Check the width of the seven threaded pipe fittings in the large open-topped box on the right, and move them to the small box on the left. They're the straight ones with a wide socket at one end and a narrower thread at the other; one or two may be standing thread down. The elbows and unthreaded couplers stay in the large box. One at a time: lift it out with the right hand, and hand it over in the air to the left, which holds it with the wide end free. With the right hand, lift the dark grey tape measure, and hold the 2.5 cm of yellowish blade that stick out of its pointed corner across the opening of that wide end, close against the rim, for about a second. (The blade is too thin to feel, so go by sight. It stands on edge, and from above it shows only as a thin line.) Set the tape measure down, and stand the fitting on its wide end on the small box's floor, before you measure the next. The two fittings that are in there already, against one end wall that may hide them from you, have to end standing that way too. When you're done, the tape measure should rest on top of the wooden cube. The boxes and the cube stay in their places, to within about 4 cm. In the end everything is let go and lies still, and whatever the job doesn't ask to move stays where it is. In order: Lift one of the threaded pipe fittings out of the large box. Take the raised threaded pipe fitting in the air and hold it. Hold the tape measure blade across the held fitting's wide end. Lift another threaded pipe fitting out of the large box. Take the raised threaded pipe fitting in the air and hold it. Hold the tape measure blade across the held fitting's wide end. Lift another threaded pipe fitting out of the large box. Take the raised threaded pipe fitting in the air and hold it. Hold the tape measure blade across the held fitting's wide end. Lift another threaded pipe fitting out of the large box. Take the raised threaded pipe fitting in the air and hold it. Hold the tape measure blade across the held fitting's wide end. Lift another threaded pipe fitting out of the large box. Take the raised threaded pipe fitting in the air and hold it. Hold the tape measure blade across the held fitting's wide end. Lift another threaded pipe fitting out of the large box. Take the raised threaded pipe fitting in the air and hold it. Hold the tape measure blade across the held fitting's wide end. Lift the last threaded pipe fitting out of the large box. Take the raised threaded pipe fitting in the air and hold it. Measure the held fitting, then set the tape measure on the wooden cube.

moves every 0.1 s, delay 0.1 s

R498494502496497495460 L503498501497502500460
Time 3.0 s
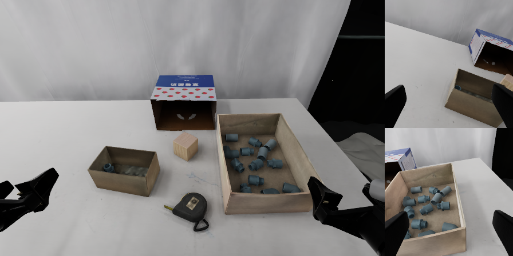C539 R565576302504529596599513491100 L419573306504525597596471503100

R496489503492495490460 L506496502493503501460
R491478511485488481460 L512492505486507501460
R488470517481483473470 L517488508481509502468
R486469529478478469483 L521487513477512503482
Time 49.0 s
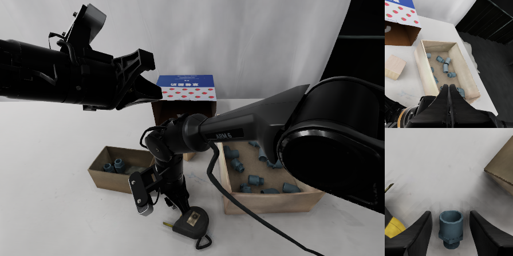C539 R484614319496599512455487588044 L484537322565548559574443465000

R501502499500500501460
R500501499500500501460
R499500500500500500472
R499499500500500500478
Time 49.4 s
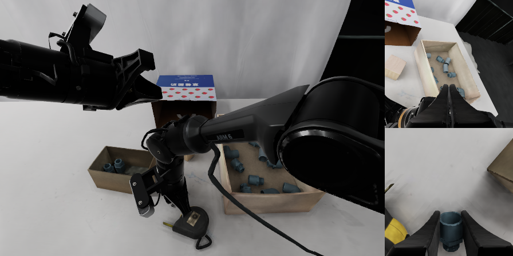C539 R484615319495599513455487588023 L484537322565548559574443465000

R499499500500500500478
R499499500500500500478
R500488500
R500476499
R504459501498516505490
R508445503496531510490
R512453507492548515490
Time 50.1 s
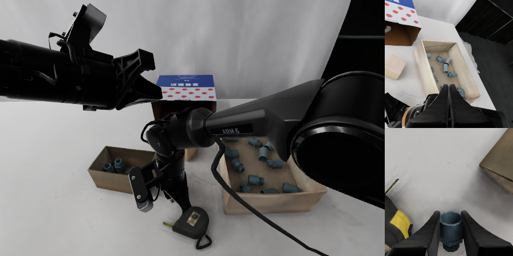C539 R485608319494599513462486591023 L484537322565548559574443465000

R513466508489556518490
R514479508486560518490
R514486507483561518490
R512487509481561518490 L501493499504501498534
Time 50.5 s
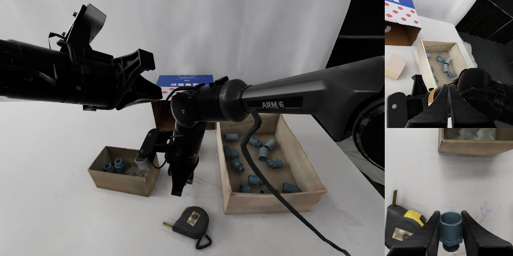C539 R489597322484598509524495597023 L484537322565548559574443465000

R511486510480561518490 L502486498509502497534
R511485510478560517490 L507496500517505499524
R511485510477560517490 L512510501523507501505
R511485510474559516490 L513539503519507507500
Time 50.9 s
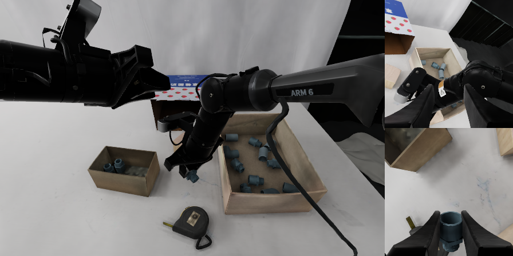C539 R494594325471596503579522557023 L485534321568540561572446456034

R511485510472558516490 L512558503513506511500
R512485509470556516490 L508571502505505514500
R513485507467555515490 L505578500501504516500
R512485506465553515490 L508574506499503515500
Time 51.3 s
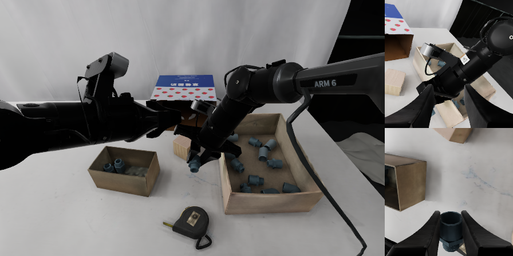C539 R497590330457590501589543487023 L489551321568540561573461445034

R512485505463551515490 L513570512500503514500
R509487503468541512490 L517552516500502509500
R507490501473532510490 L518536516501502505500
R502493498483518506490 L512519510
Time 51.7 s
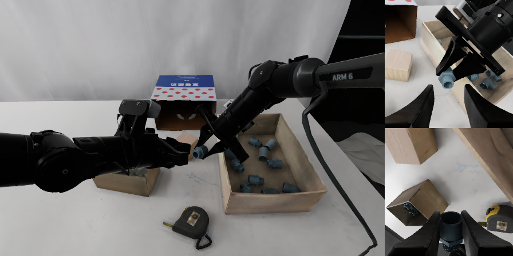C539 R502585334444583498559538429023 L493572324563550559577471443034

R499496496490508504490 L508507506
R498498495495502502490 L504502503
R498498495497500501490 L502502502
R498499496 L501503502
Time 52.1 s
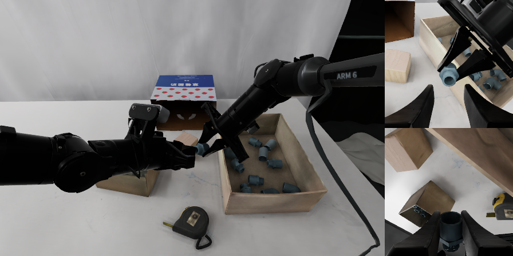C539 R502584334441581497549533419023 L495575326563551559576472442034

R498499496 L501503501
R499499496 L501502501
R499499498
hold
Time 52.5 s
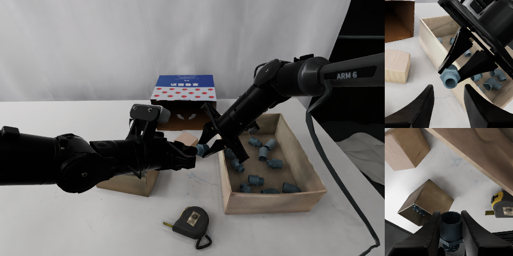C539 R502584333441581496549532419023 L495575326563550559576472442034

hold
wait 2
L507506504
L515511509
L518512512
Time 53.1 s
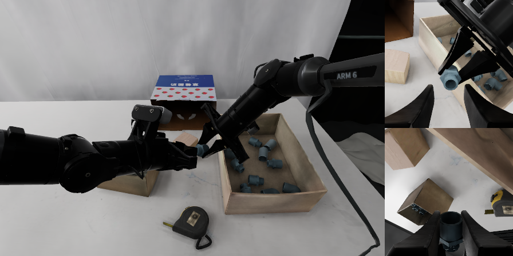C539 R502584333441581495549531419023 L496577327563551559576472442034

L516511513
L510506509
L504502504
hold
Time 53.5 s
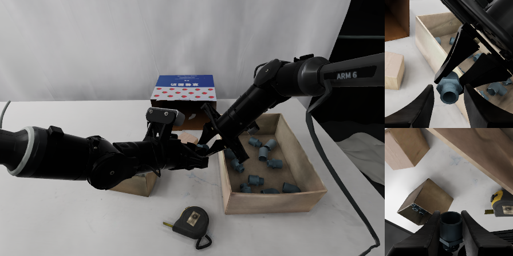C539 R502584333441581495549531419023 L501580331563551559576472442034

hold
hold
hold
L500499500499500499466
L500499500499500499466
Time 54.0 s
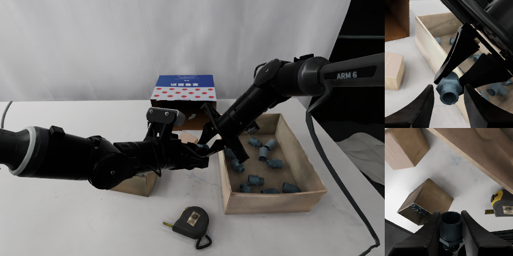C539 R502584333441581495549532419023 L501580331563551559576472442027

L500499500500500500481
L500499500500500500483
L500500500500500500483
L500500500500500500483
R500500500500500500522
R500500500500500500522
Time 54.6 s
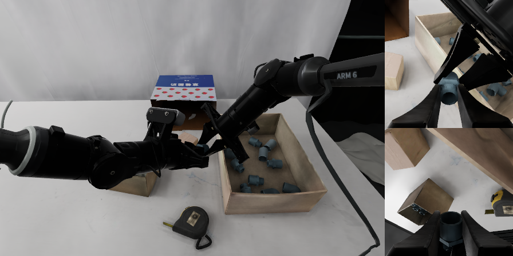C539 R502584333441580495549531419025 L501580331563551558576471442019

R500500500500500500517
hold
hold
hold
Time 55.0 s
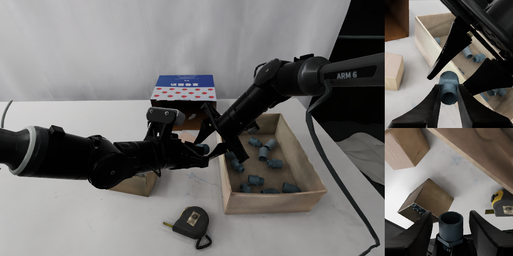C539 R502584333441580495549532419043 L501580331563551558576471442019

hold
L492494493
L484488486
L471473474499500499490
L462462466497499499490
R499500497504495499500 L468447469493498495490
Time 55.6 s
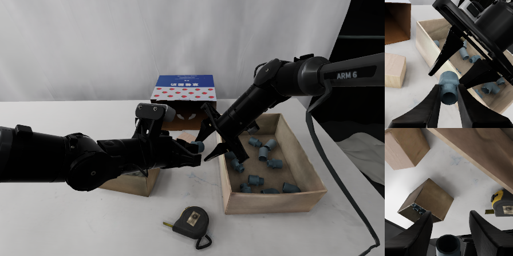C539 R502584333441580495549532419043 L496573326565549559575470442019

R498500493508489497500 L478437476489497492490
R496501485516477493500 L484431481487497490490
R496502479523467489500 L485427484487496489490
R496504474528458486540 L485441485489496491490
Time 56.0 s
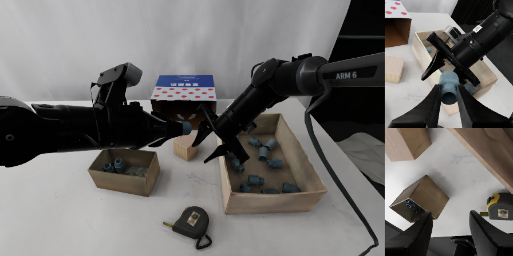C539 R501584330444583494561536430043 L490550319568547556573458446019

R497506473529454485540 L485457486491496494490
R497507474530451485538 L489479491494498497490
R498508475529449485519 L492493496497499500490
R497511475526448485507 L495500499
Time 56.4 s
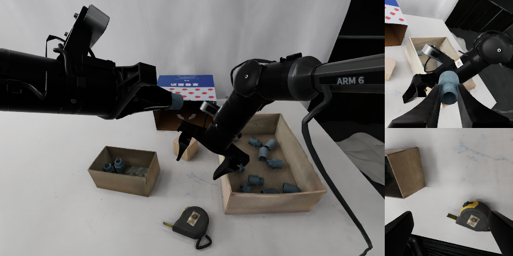C539 R499586320460591494591539483092 L487536315570546554571447453019

R497513475524447485500 L497500499
R497515475521446485500 L498499499
R497516476519445485500 L498499499
R497518477517445485500 L498499499
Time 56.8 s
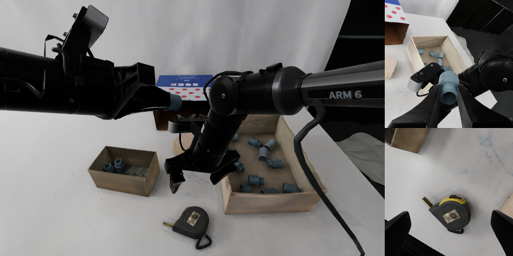C539 R497590311477597497586522546096 L487536315570547554572448454019

R498520477515445485500
R499519481511455487500
R500516486508464489500
R501511493505479493500
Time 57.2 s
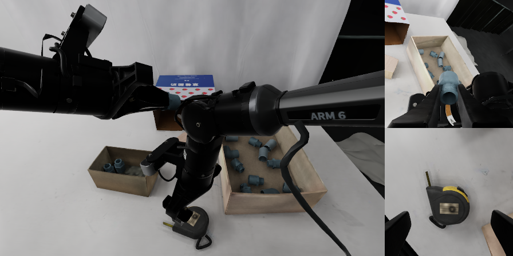C539 R496595303491600502549503587096 L486536315569547554572448454019

R503507497503489496500
R503504500502495498500
R503503500502497499500
R503503500501497499500
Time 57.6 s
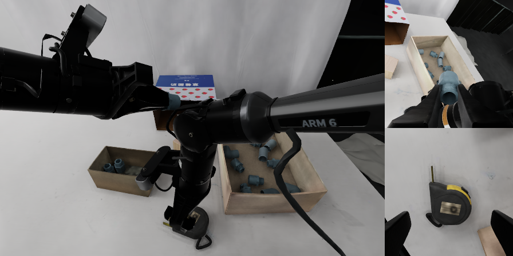C539 R496596302494600503539500592096 L486536315570547554572448454019

R503503500
R501502500
hold
hold
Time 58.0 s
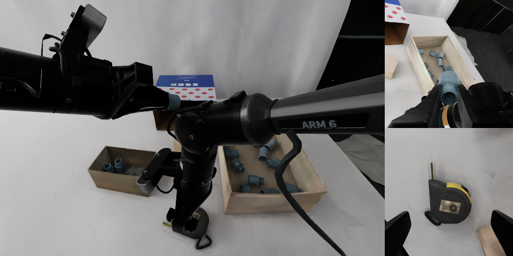C539 R497597302495600503537499593096 L486536315570547554572448454019

hold
hold
hold
R502509500500501500500
R503518500
